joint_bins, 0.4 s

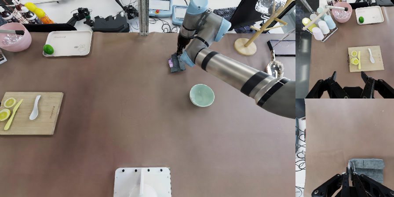R joints 53 -27 29 -57 120 137, 780 -227 47, 8 1 -100, -100 -2 -8, 9. L joints -96 -72 -111 -94 -136 4, 383 831 287, 14 1 -99, -7 -100 -2, 87. Camera 227 -18 689, 35 -1 -94, -1 -100 1

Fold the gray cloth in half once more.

131 124 144 114 129 120 84 128 128 128 128 128 128 254
